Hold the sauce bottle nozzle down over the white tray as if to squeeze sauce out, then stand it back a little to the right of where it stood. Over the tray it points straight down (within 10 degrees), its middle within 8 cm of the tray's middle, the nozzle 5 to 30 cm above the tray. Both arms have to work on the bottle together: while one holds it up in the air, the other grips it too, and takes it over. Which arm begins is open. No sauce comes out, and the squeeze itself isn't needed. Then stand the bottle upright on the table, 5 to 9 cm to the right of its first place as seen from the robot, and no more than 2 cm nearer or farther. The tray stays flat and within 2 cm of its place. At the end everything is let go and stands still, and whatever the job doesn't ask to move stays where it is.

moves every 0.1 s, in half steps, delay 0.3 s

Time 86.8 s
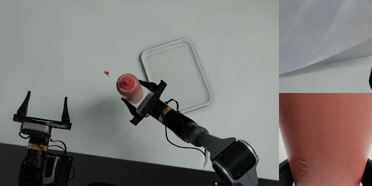C575 R498820343425527561558482579070 L437796329513496599598517488099

R527344532552486508490
R538336532556486507490
R528356524548488509490
R534348521552486510490
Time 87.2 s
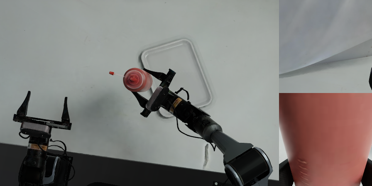C575 R503810347424522561553468578070 L437796329513496599598517488099

R540336524558484509490
R531352515550484510490
R535344515554484510490
R543340515558484509490
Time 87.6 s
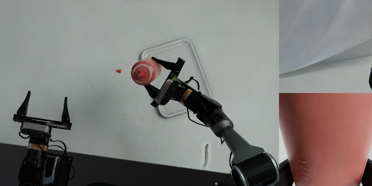C575 R511799353422515561548452573070 L437796329513496599598517488099

R533360507550486508490
R539358506552486508490
R544360507555486503490
R553352512563486500490
